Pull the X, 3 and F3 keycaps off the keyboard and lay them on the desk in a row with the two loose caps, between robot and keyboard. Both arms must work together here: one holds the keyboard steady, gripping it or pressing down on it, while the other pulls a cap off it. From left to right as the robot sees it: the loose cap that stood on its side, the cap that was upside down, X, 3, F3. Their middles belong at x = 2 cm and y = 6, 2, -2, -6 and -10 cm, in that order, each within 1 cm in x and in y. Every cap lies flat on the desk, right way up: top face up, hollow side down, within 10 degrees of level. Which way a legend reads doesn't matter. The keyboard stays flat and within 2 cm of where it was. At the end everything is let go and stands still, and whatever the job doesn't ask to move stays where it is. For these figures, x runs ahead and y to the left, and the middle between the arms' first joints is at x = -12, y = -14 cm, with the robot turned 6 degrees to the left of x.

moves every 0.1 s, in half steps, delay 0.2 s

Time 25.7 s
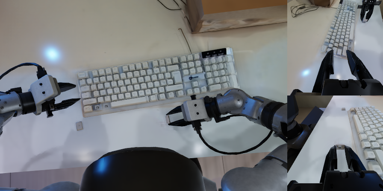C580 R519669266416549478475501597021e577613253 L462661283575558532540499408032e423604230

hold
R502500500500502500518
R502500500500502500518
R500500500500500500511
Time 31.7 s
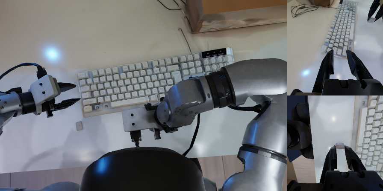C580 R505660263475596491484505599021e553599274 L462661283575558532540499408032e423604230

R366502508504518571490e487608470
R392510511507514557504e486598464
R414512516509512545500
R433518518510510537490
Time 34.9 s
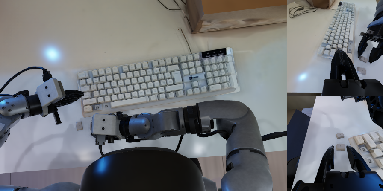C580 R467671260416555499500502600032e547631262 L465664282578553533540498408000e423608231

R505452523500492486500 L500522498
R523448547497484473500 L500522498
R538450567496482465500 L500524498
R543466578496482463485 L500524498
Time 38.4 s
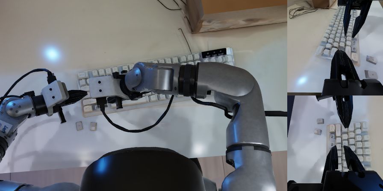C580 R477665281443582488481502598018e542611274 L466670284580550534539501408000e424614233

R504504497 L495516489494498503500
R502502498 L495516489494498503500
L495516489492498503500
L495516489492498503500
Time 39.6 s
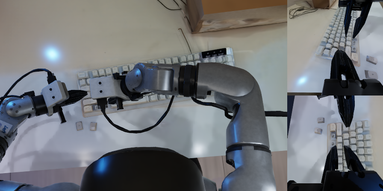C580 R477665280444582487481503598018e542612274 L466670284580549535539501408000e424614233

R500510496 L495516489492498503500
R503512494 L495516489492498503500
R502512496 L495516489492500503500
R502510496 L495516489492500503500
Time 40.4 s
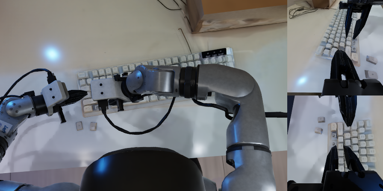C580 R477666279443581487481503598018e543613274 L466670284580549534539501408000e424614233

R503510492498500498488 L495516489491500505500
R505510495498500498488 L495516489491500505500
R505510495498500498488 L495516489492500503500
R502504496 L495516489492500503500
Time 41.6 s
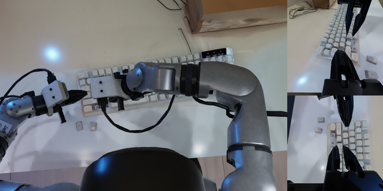C580 R478664281445582488481502598012e543611274 L466670284580549535539502408000e424614233

R496490503 L495516491492498503500
R496490503 L495516489492498503500
R496490503 L495516489492498503500
R496492502 L495516489492498503500
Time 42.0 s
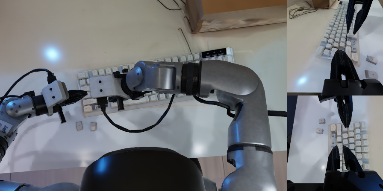C580 R478662280445582487481503598012e543610275 L466670284580549535539501408000e424614233

R498496502 L495516489492498503500
L495516489492498503500
L495516489492498503500
L495516489492498503500
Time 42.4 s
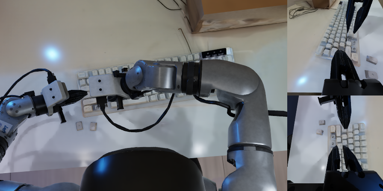C580 R478661281444582487481502598012e543609275 L466670284580549535539501408000e424614233

L495516489492500503500
L495516489492498503500
L495516489492498503500
R499494488 L495516489492498503500
R499490476 L495516489492498503500
R500490446 L495516489492498503500
R501496426 L495516489492498503500
R502514418 L495516489492500503500
R501532422 L495516489492498503500
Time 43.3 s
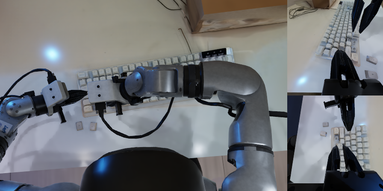C580 R477660275443582488482501598012e543610275 L466670284580549535539501408000e424614233

R499538437 L495516489492498503500
R502538454 L495516489492498503500
R503530472 L495516489492500503500
R502522482e499524490 L495516489494500503500
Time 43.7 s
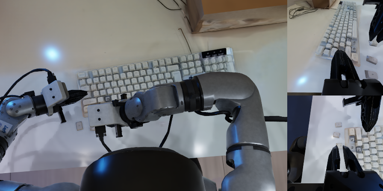C580 R477664264443581488482502598012e543616273 L466670284580550535539501408000e424614233

R501516490e499520490 L495516489492498503500
R501514494 L495516489492498503500
R498512496 L495516489492498503500
R501516494 L495516489492498503500
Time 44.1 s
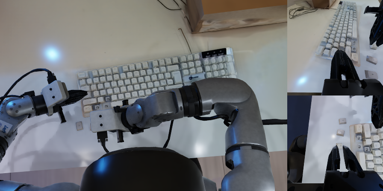C580 R478667262444582488483503598012e543619271 L466670284580550534539501408000e424614233

R501514494 L495516489492498503500
R501510492 L495516489492498503500
R501506492 L495516489494498503500
R501506492 L495516489494498503500
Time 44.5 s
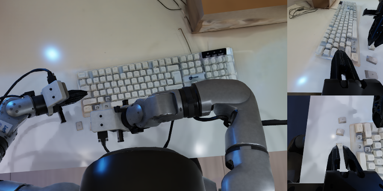C580 R478668262444582488482502598012e544620271 L466670284580550534539501408000e424614233

R501506492 L495516489492500503500
R499506492 L495516489492500503500
R499504494 L495516489491500505500
R500502496 L495516489492498503500
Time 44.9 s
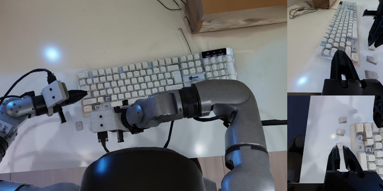C580 R478669262444582488482502598012e543620271 L466670284580549535539501408000e424614233

L495516489492498503500
L495516489494498503500
L495516489494498503500
L495516489494500503500
L495516489492500503500
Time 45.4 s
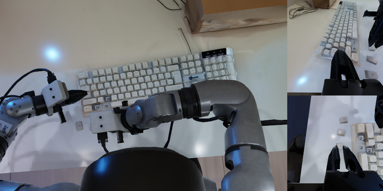C580 R477669261444582487482503598012e543620271 L466670284580549535539501408000e424614233

L495516489491500505500
R502502498500500498514 L495516489492500503500
R502502498500500498512 L495516489492500503500
R500500500500500500509 L495516489494498503500
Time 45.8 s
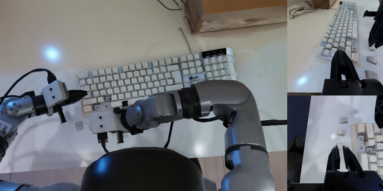C580 R477669261444582488482502598013e543620271 L466670284580549535539501408000e424614233

R496496502 L495516489494498503500
R496496502 L495516489494498503500
R498496502 L495516489491500505500
R498486500 L495516489491500505500
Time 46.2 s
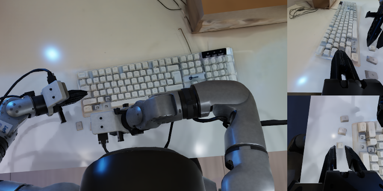C580 R478670261444582487482503598023e543620271 L466670284580549535539502408000e424614233

R498476502 L495516489492500503500
R498466518 L495516489494500503500
R500464532 L495516489494500503500
R496462566 L495516489492498503500
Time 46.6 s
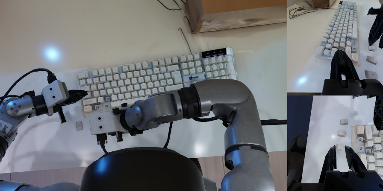C580 R477668261444582487481502598023e543620271 L466670284580550535539501408000e424614233

R493462592 L495516489492498503500
R490470620500502500492 L495516489492498503500
R488480636500504500492 L495516489492498503500
R491496626502504500495 L495516489492498503500
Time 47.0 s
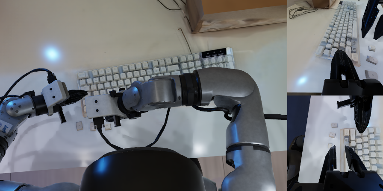C580 R476660271444582485480504598022e542612274 L466670284580550535539501408000e424614233

R495506608e464502500 L495516489492500503500
R503512579 L495516489492500503500
R505514557 L495516489492498503500
R506510533 L495516489494498503500
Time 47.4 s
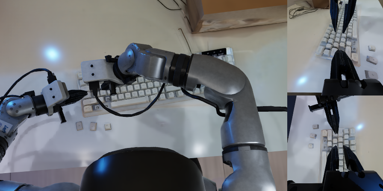C580 R473660289444581485480504598016e537609275 L466670284580550534539501408000e424614233

R504506521 L495516489494498503500
R505506513 L495516489492498503500
R505506511 L495516489492500503500
R505506511 L495516489492500503500
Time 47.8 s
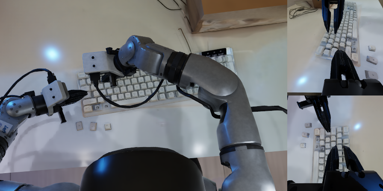C580 R473662294443581486481503598016e534611274 L466670284580549535539502408000e424614233

R505506511 L495516489492500503500
R505506511 L495516489492498503500
R505506509 L495516489492498503500
R505506509 L495516489492498503500
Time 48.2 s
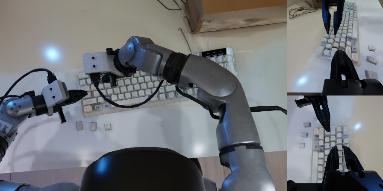C580 R473663294443581486481503598016e534611274 L466670284580549535539501408000e424614233

R505508509 L495516489492498503500
R505504511 L495516489492498503500
R505502511 L495516489492498503500
R505500511 L495516489492498503500
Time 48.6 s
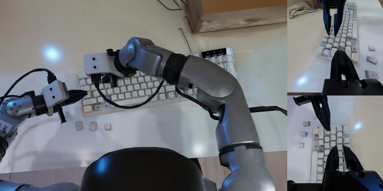C580 R473664294443581486481504598016e534612274 L466670284580550535539501408000e424614233

R505500511 L495516489492500503500
R505500511 L495516489492500503500
R503500506 L495516489492498503500
R502498504 L495516489494498503500
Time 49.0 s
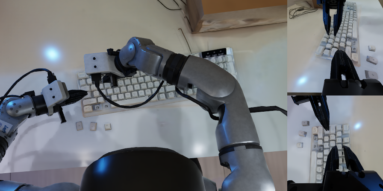C580 R474664294443581486481503598016e534612274 L466670284580550535539501408000e424614233

R500498504 L495516489494498503500
L495516489492498503500
L495516489492500503500
L495516489492500503500
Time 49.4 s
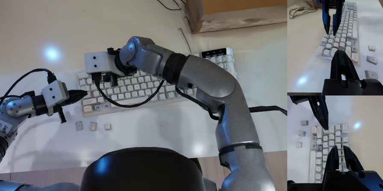C580 R474664295443581487481503598016e534612274 L466670284580549535539502408000e424614233

L495516489492500503500
L495516489492498503500
R500500498 L495516489492498503500
L495516489492498503500
R500502496 L495516489492498503500
R502506496 L495516489492498503500
R503510494 L495516489492498503500
R505512495 L495516489492498503500
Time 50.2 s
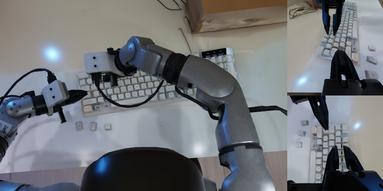C580 R474664295444582487481503598016e534612274 L466670284580549535539501408000e424614233

R503512494 L495516489492500503500
R503512494 L495516489492500503500
R503510494 L495516489492498503500
R503510494 L495516489492498503500
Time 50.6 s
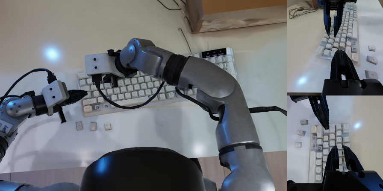C580 R474665294443581487481502598015e534613274 L466670284580549535539501408000e424614233

R505510495 L495516489492498503500
R505510495 L495516489492498503500
R503510494498500498485 L495516489492498503500
R505510495498500498485 L495516489492498503500
R504508497498500498488 L495516489492498503500
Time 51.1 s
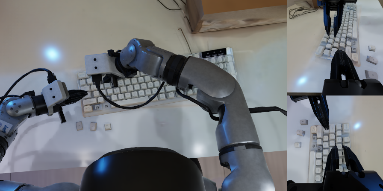C580 R474665294443581487481502598014e534613274 L466670284580549534539501408000e424614233

R502508496498500498488 L495516489492498503500
R504508497498502498488 L495516489492498503500
R504502498 L495516489492498503500
R502496498 L495516489492498503500
R502492498 L495516489494498503500
R504486500 L495516489492500503500
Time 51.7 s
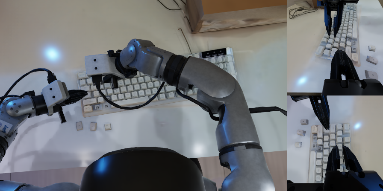C580 R474666294443581487481502598012e534613274 L466670284580550535539501408000e424614233

R504476502 L495516489492500503500
R504464502 L495516489492500503500
R504464502 L495516489494498503500
R498476500 L495516489494498503500
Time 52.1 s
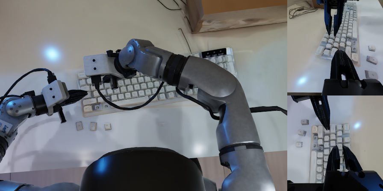C580 R474664294445582488481501598012e534612274 L466670284580550534539501408000e424614233

R492484497 L495516489492498503500
R494488501 L495516489492500503500
R494488501 L495516489492500503500
R494488501 L495516489492500503500
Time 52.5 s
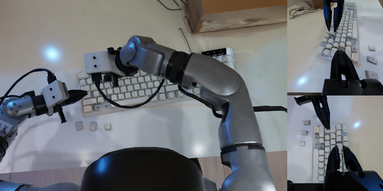C580 R475662294445583488482502598012e535610275 L466670284580549535539502408000e424614233

R494488501 L495516489492498503500
R496492502 L495516489491498505500
R498494502 L495516489492498503500
L495516489492500503500
L495516489494500503500
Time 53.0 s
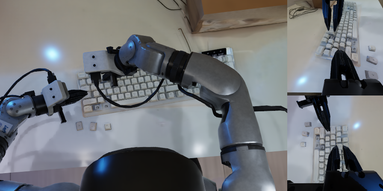C580 R474661294444582487481502598012e535610275 L466670284580550535539501408000e424614233

L495516489494500503500
L495516489494500503500
L495516489494500503500
R506496487 L495516489494498503500
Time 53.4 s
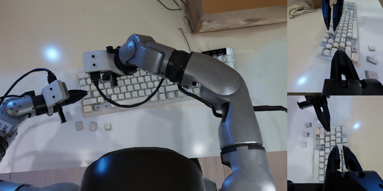C580 R474660294444582487481502598012e535609275 L466670284580550535539501408000e424614233

R511490473 L495516489492498503500
R519488440 L495516489492500503500
R525492412 L495516489492500503500
R534500385 L495516489492500503500
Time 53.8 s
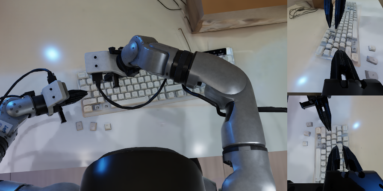C580 R476659292444582489483502598012e539609275 L466670284580549535539502408000e424614233

R538508370500494502490 L495516489492498503500
R535518379500494502490 L495516489492498503500
R529524397500494502490e532554470 L495516489492498503500
R521530424e522552470 L495516489492498503500
